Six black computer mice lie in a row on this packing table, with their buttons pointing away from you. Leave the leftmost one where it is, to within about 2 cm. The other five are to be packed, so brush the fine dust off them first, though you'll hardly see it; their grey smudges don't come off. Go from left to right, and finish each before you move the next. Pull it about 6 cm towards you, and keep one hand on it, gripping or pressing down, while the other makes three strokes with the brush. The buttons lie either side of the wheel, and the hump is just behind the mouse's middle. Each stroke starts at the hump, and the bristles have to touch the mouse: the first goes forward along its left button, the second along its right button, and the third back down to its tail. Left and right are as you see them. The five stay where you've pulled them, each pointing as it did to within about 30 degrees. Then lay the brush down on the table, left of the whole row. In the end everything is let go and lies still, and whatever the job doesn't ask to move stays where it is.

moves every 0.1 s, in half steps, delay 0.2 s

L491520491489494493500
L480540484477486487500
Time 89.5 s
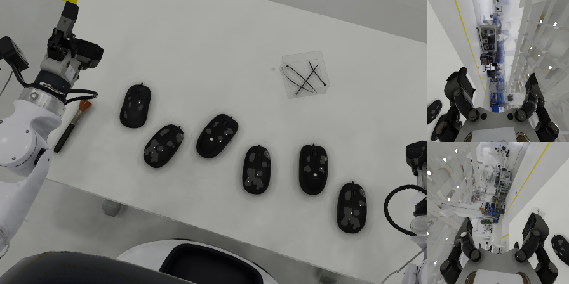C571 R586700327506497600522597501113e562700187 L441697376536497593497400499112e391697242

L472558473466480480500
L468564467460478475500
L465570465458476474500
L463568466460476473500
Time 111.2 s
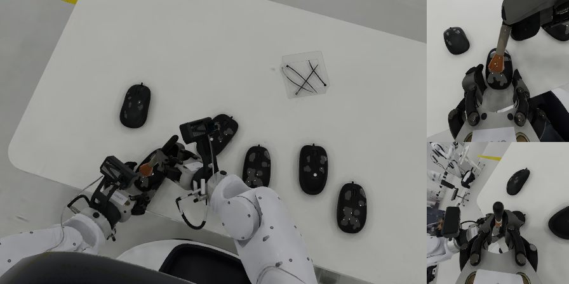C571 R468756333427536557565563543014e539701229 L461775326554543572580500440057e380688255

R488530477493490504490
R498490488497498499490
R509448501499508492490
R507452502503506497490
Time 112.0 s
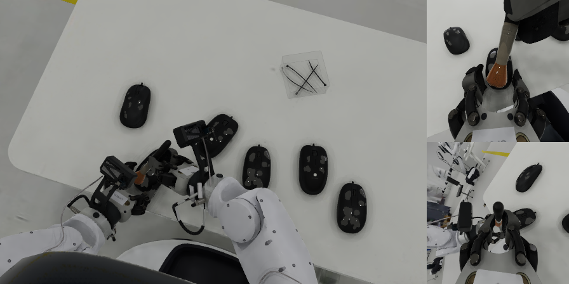C571 R465752329423536553561565545014e541702226 L461775326554543572580500440057e380688255

hold
hold
R524496521 L498500501498500501524
R547494541499502498490 L498498501498500501524
R582492561501506496490 L494466494500500500520
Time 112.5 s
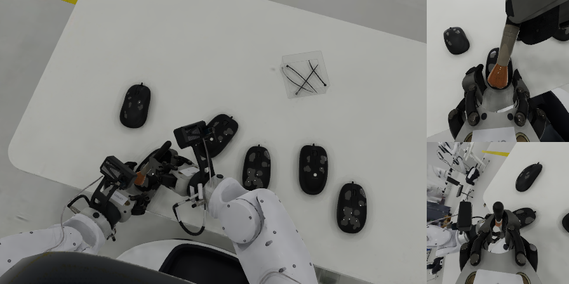C571 R465752329423536553561565545014e541702226 L461775325554544572580500440058e379688255

R595490563501506496490 L491434491502500499505
R610492558501508496490 L520420504
R615492548503508495490 L547422520
R620498530500508494490 L593436545504502494500
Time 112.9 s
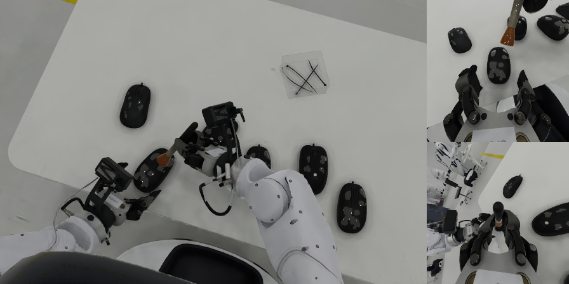C571 R478750338425537554563564544014e545699232 L460771323553546571580500440079e375685255

R622500518501508496490 L624454562507502496500
R616502506501506496490 L631470570507500496500
R609506497501506496490 L623484571504500494500
R582504492 L587492564505500496500
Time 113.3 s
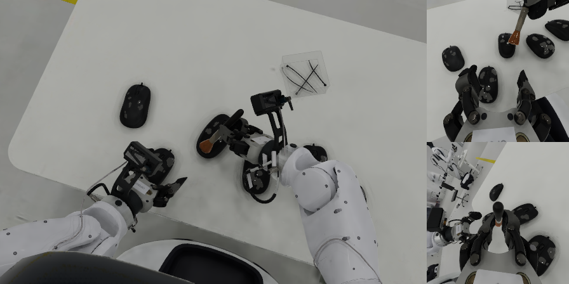C571 R504749344428538559567562541014e554696234 L477763329554547570579500439080e381688260

R560504490499504496490 L561494556505500496500
R530502494 L529492537
R510502499 L513486519
L506486511
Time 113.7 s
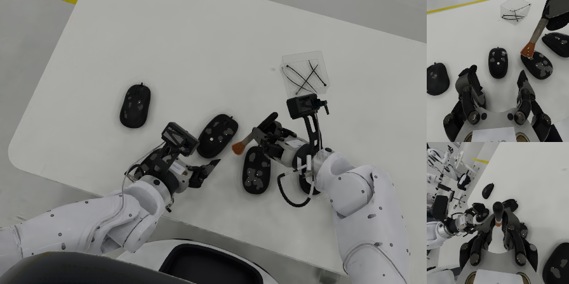C571 R518749343431539561569561540014e561695231 L491764338554546570579500439080e395694265

L506486511
L506486511
L506486511
L503488509
L502492506
L501494504
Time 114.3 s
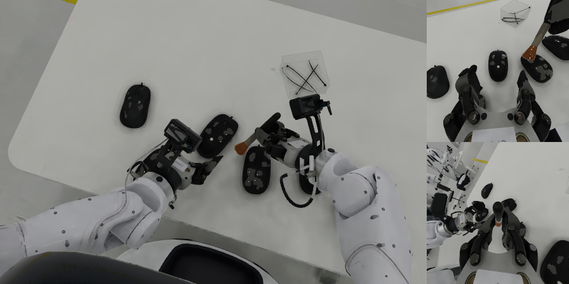C571 R519750343431540561569560539014e561695231 L493763340554545571579500439080e396694266

L501496502
hold
hold
hold
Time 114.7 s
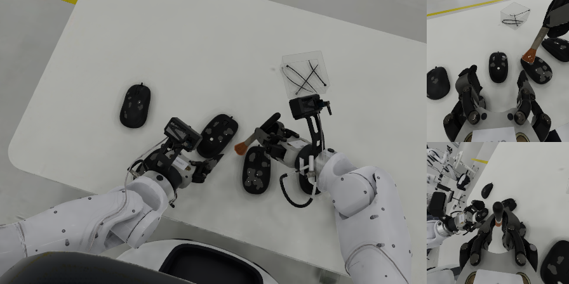C571 R519750343431540561569560539014e561695231 L493762340554544571579500439080e396694266

L502510506500492500500
L506522511500484500500
L510538511500480500500
L512546511498478501500
L512548511498486501500
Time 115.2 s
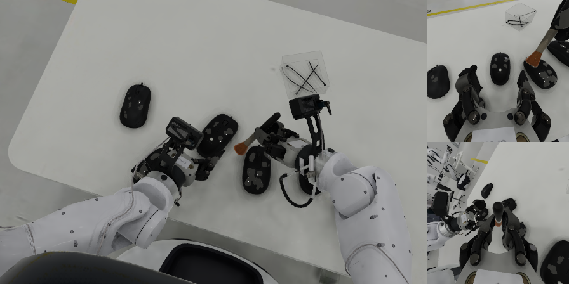C571 R519750343431540561569560539014e561695231 L494765343549543576584500445080e401696265

L515544512
L506532513
L504518507
L503508503498500501460
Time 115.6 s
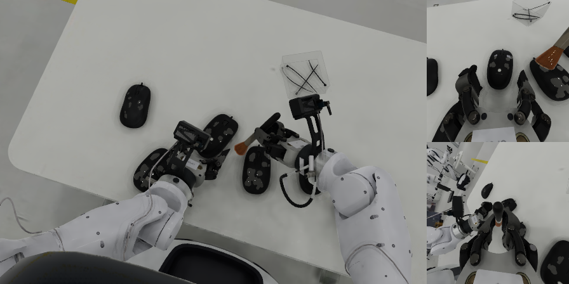C571 R519750343431540561569560539014e561695231 L496772345543544579588500452080e410699264

L500504500498500501460
L500502500500500500460
L500502500500500500460
L499502498500500500460
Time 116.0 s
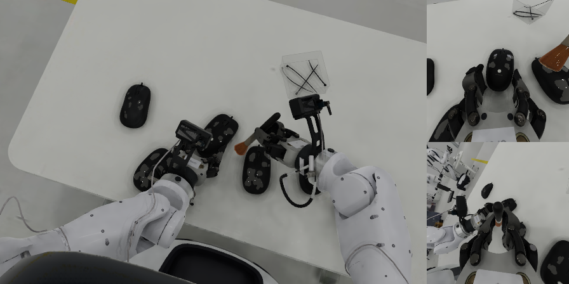C571 R519750343431540561569560539014e561695231 L496774346543544579588500452056e413699264

L499502498500500500460
R483498493 L496502489
R464498487 L493502479
R443500481 L485504463
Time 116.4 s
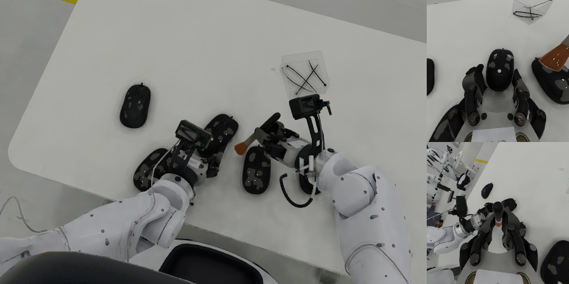C571 R519750343431540561570560539014e561696231 L496774346543544579588500452056e412700264

R432504480 L481504449
R428506486 L481506443
R434510492 L482506445
R451508498 L485506456
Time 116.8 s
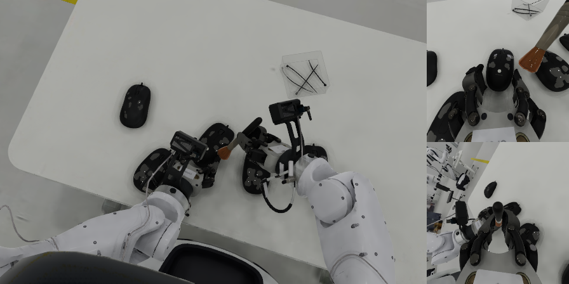C571 R510750341432540561570560539014e559698228 L494774340543544579588500453056e409700261

R464508499 L487506468
R483506499 L494506481
R493504498 L496506489
L497506492
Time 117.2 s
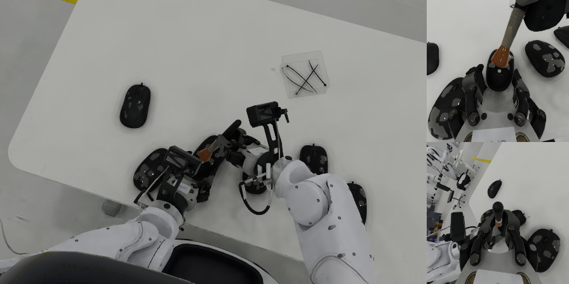C571 R500752340431540561570560539014e554699228 L491774333543543579588500452056e405700257

L497506492
L497506492
L497506492
L498504494
L499504496
L499504496
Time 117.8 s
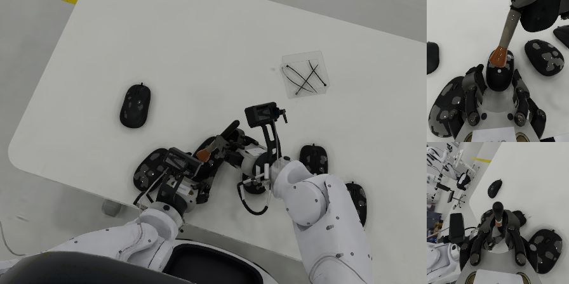C571 R499752340431540561570560539014e554699228 L491774332543543579588500452056e404700257

L499504496
L499504498
L497504499
L497504499
L499504498
L499504498
L497504499
L497504499
hold
R496522501496502506490
R494544502491506511490
R503534514494508506490
R510514524497508497490
R520516534499512490490
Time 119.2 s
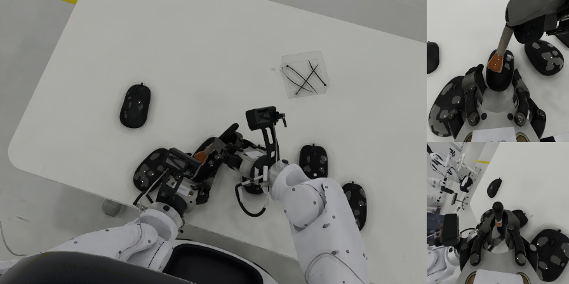C571 R498756340430538561567564537014e551699230 L491774332543543579588500452056e404700257

R525522542502516487490
R527530542499514485490
R527536537497514486490
R520500508498504494490
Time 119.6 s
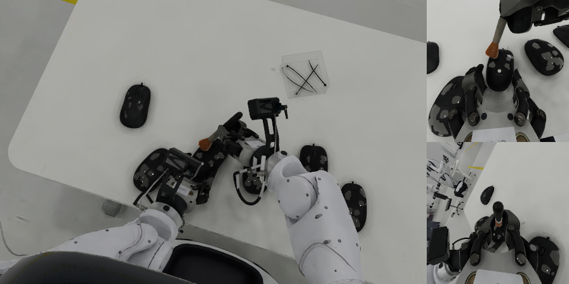C571 R501757347437539567572561532014e549697234 L491774332543543579588500452056e404700257

R508462478497494503490
R497464453497488509490
R486478439497484511490
R482492432496482512490
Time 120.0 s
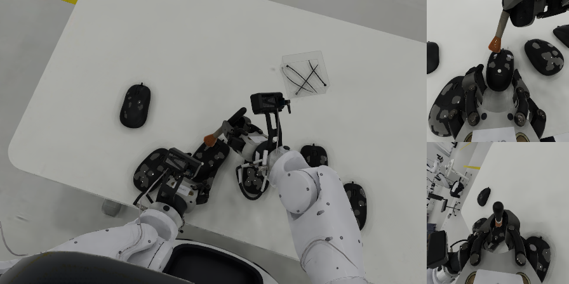C571 R503756349439542567574560530014e550697234 L491774332543543579588500452056e404700257

R491512461498490507490
R501532489
R512526504499504498490
R521512512500508494490
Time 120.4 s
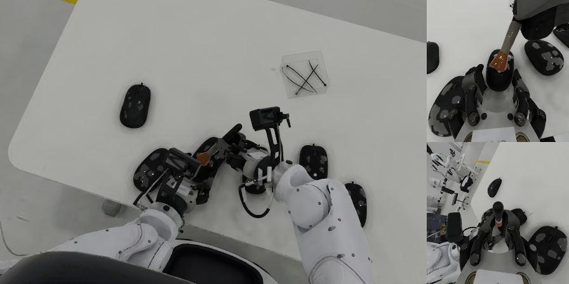C571 R500755339430538561567565536014e553699228 L491774332543543579588500452056e404700257

R538518519499512490490
R549526521500514487490
R552536529499516485490
R546540529497516486490
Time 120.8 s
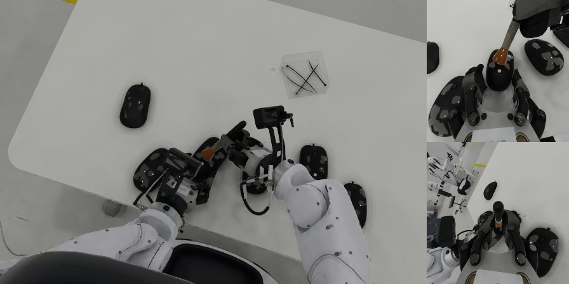C571 R503757343435538566571563533014e552699230 L491774332543543579588500452056e404700257

R514502510496504493490
R489462491496494501490
R463460472497486509490
R454476463498484513490
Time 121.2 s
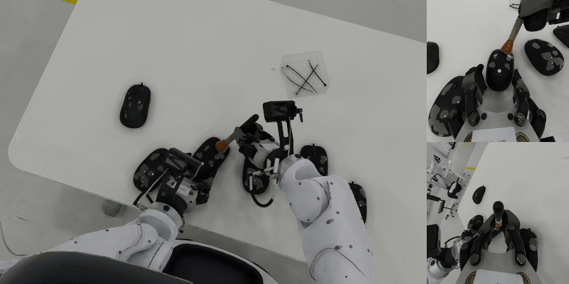C571 R509759347442543569576558528014e552698232 L491774332543543579588500452056e404700257

R456490462497484511490
R476512479498492507490
R494530494
R494528489497496503490
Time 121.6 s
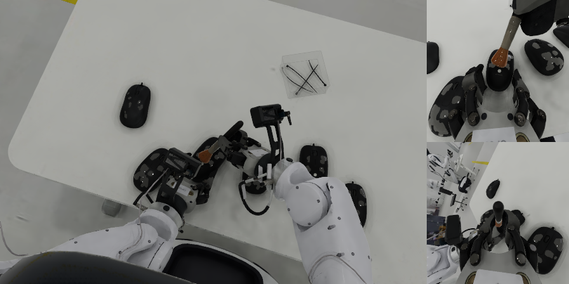C571 R500754340432539562568565535014e553699229 L491774332543543579588500452056e404700257

R488514483494490506490
R483522474492484509490
R482528472493484511490
R488530477491486509490
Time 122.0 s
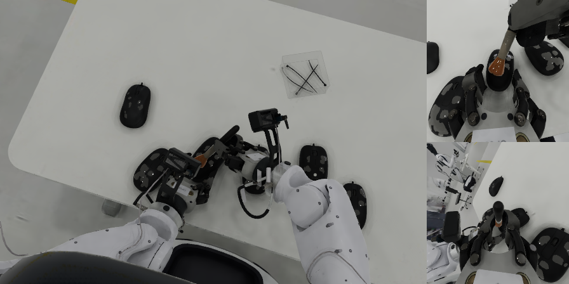C571 R498757338426535558562568538014e551698231 L491774332543543579588500452056e404700257

R489534479490488508490
R502488493497500497490
R511444503501510489490
R511448501504508494490
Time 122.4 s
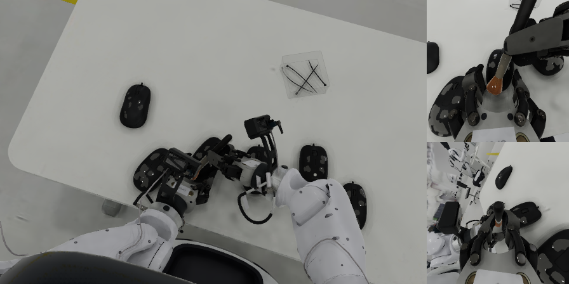C571 R494760334419531549553574541014e548695238 L491774332543543579588500452056e404700257

R503480497
R503502497
R504500501
hold
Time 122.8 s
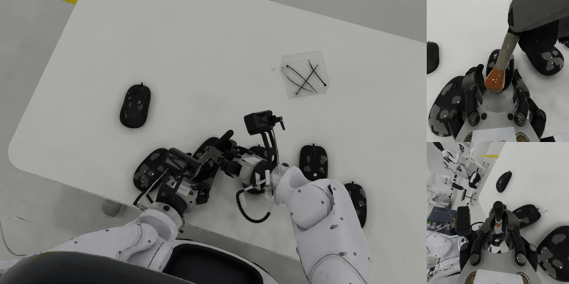C571 R495753334423535553558571539014e552699229 L491774332543543579588500452056e404700257

hold
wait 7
R509494501503496495490 L499502498498500501516
R520488502506494487490 L499500498498500501516
R527482504511490482490 L495470491500500500513
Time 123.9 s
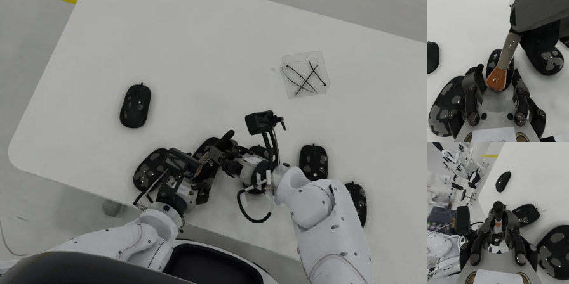C571 R496753334423535553559571539014e553699229 L491774332543543579588500452057e404700257

R528482501509488478490 L491432492
R527482499511488477490 L500416494499516496500
R525482498511488477490 L504416499492532496500
R519486494511488475490 L500398513489544499467
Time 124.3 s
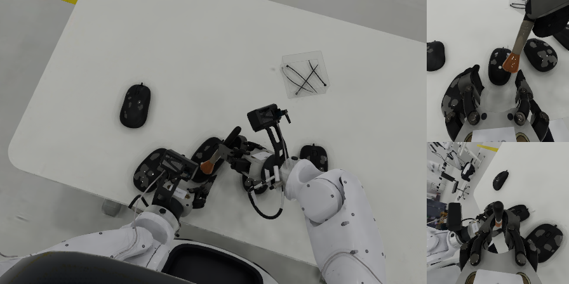C571 R500751334424541550564562546014e557698229 L489771329542546578588500452071e399699256

R516486492511488477490 L504380518489550499467
R511488488509486478490 L509376527491554499479
R510492486509488476490 L511384532489554497500
R506492485511488477490 L520396540489552497500
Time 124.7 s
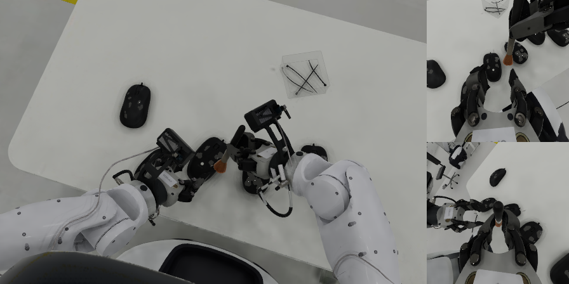C571 R505747333428551547569545557014e563696228 L490753325566556550565491425041e382684268

R501494483510488480490 L528406541491552497500
R499500484506492485490 L538430538491548499500
R497500486505494490490 L544446538491542499500
R499504490503496495490 L547464528492532496500
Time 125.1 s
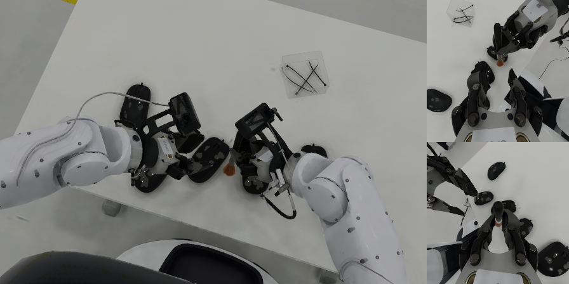C571 R506745331433558546570530565014e566695226 L494738326579561511530478407039e380674280

R499504496 L542476524497522497500
R497504499 L526484515499512496500
R497504499 L515484514
R497502499 L508486510
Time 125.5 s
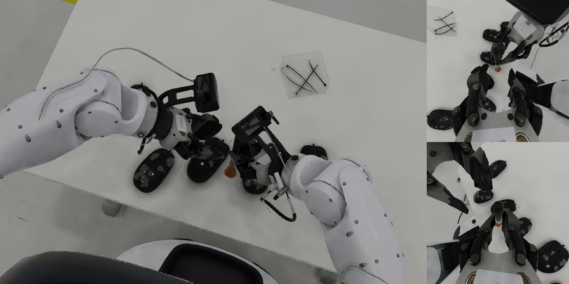C571 R506745330434559545570527566014e567695225 L500734329578561490510472404039e390674289

L511484507
L511484507
L511484507
L506490504
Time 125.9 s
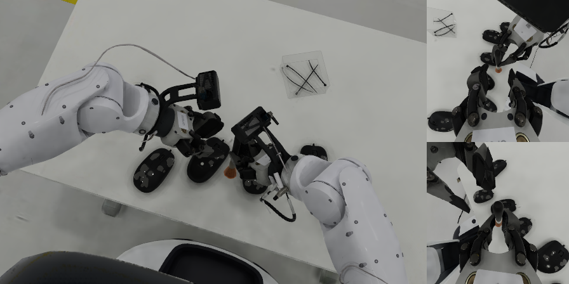C571 R506746330434560545570527567014e567695225 L501734330579561489508472404039e391674290

L503492503
L503496501
hold
hold
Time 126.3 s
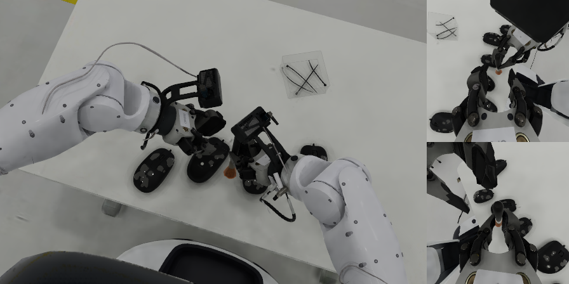C571 R506746329434560545569527567014e567695225 L501733330579560489508472404039e392674290

hold
L515506501503500503500
L528512501506502504500
L528512497503504503500
L515510499
L511508501
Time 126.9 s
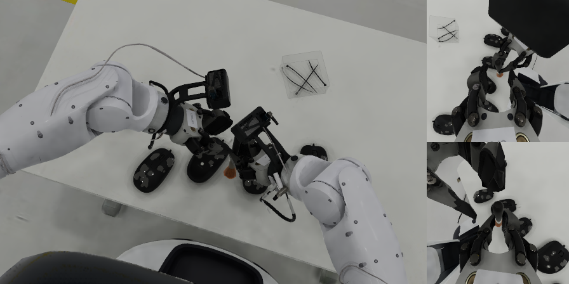C571 R506746329434560545569527567014e567695225 L505733330579561490507475403039e394675291

L513508500
L515508499
L513508500501500502500
L509506501
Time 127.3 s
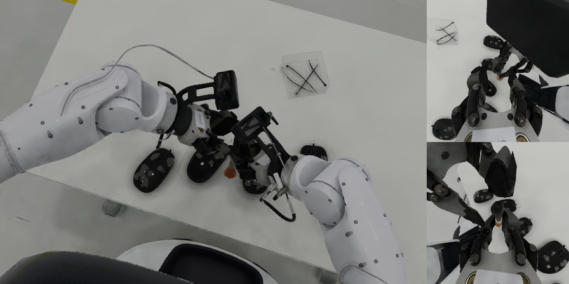C571 R506746329434560545569527567014e567695225 L508734330578561490507475403039e397676292

L508504499
L511506501
L506506500
L502504499501500502462
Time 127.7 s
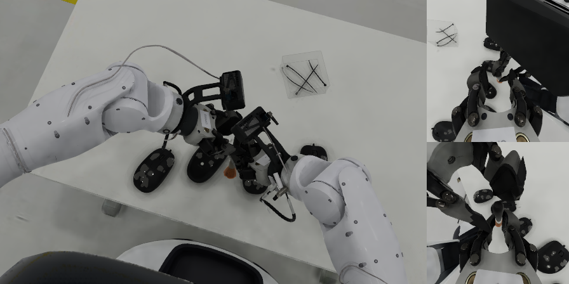C571 R506746329434560545569527567014e567695225 L511735331578562490507476403039e399676292

L498504501501500502462
L497504499500500500476
L499504498500500500487
L499504498500500500487
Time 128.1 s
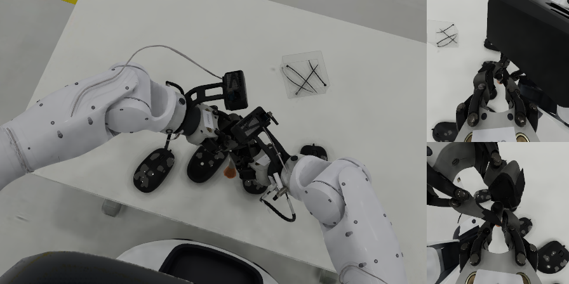C571 R506746329434560545569527567014e567695225 L511735331578562491508476403014e400676292

L497504499500500500487
L497502499
L499502498
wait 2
R500498500500500500525
R500498500500500500525
R500500500500500500520
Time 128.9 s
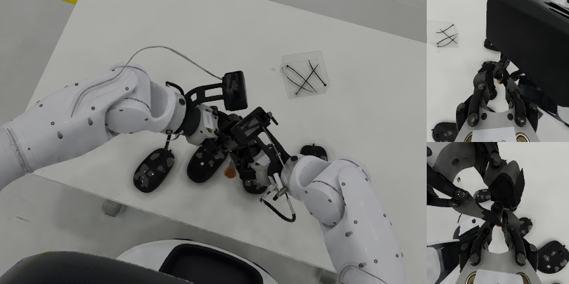C571 R506746329434560545569527567016e567695225 L511735331578562491508476403014e400676292

hold
hold
hold
hold
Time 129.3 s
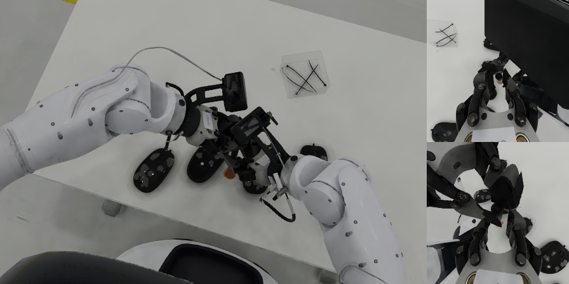C571 R505746329433560545569527567038e567695225 L511735330578562491508476403014e399676292

R516496484 L489498499
R532494470 L481496500
R536500469500514494500 L480496509492494496490
R527506474499528490500 L482496516485488492490
R516516465498536488540 L477500531480482490490
R518526460499542485540 L470500542477480487490
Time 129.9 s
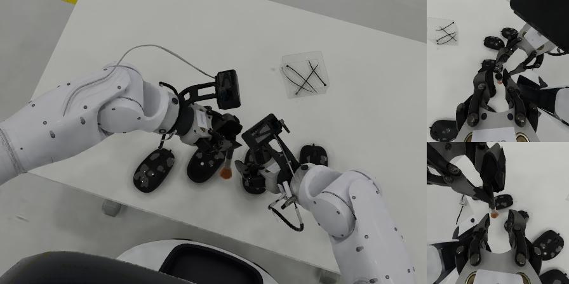C571 R511745326439561550575525561038e570696218 L508734331579560491509473404014e397676291

R513536456499544485529 L466502549475478487490
R509544459499544485510 L466504549475478487490
R502550468497544486500 L470508542475478487490
R498552475498544488500 L474514536475478487490
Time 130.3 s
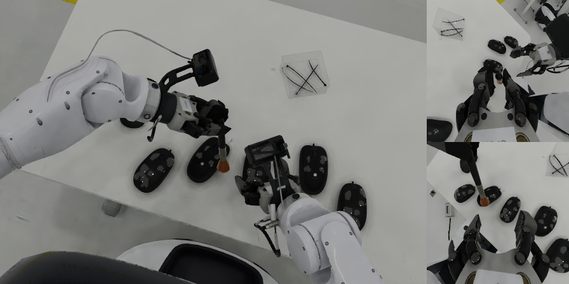C571 R517749321463567565592516536078e569699206 L504734338585552492518458411014e396676291

R495548491500542487500 L482518523477480489490
R497548499498540488500 L487520513477482489490
R494532508497528492500 L496516501482486491490
R495522510498520494500 L499516498487490494490
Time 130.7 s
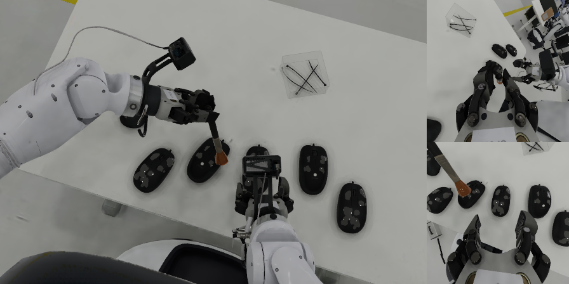C571 R520760317498569572600503499080e557703201 L498736346591542498526439425014e397678289

R499508509501510497500 L503506497494496496490
R495502504
hold
hold
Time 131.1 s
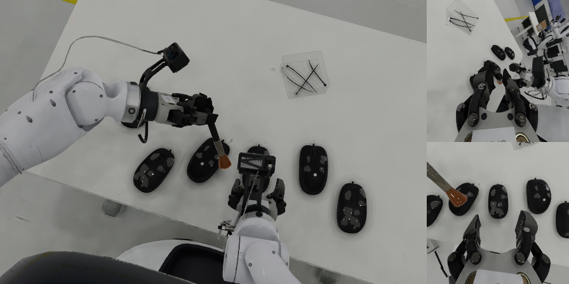C571 R520764318510569571599500487080e549705204 L498738345592539500528433431014e398680288

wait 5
R501516508
R499530515
R501540523
R501544527
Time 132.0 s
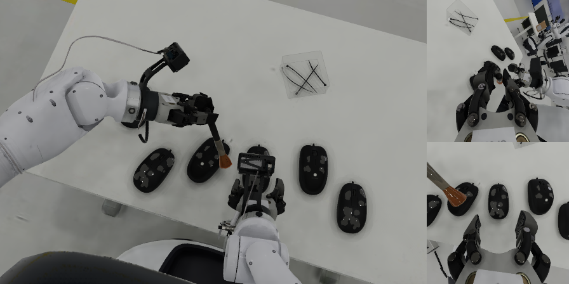C571 R520766319509569572599500487080e548705205 L498738345592538500528433431014e398680288

R504538524
R502530518
R501516515
R499510509
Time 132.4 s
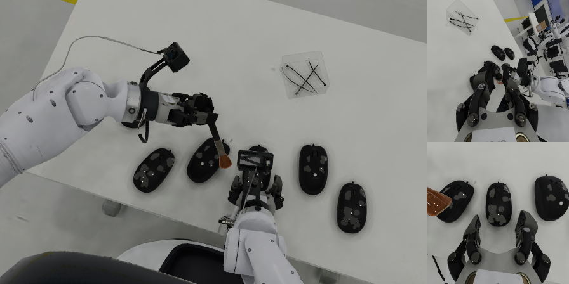C571 R520774323509569571599500487080e545706209 L498738345592538500528433431014e398680288

R500502506500498500460
R499500503500498500460
R501498504500500500460
R501498502500500500460
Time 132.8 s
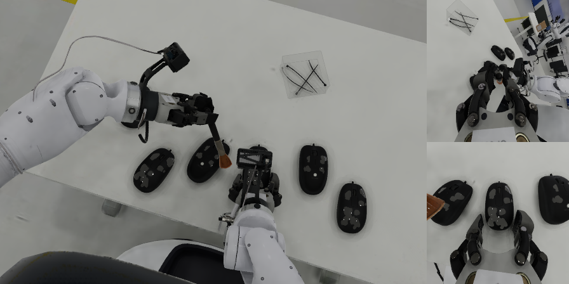C571 R520777325509570571599500488067e544705211 L498738345592538500528433431014e398680288

R501498502500500500460
R501498502500500500460
R497498491 L509504482
R492498482 L518508466
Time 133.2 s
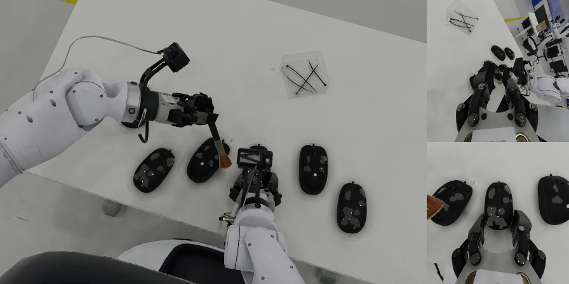C571 R520777325509570571599500488058e544705211 L498738345592538500528433431014e398681287

R485502463 L532514449496500499490
R482502451 L538520443
R480504448 L542524444
R480504448 L542526450496504499490
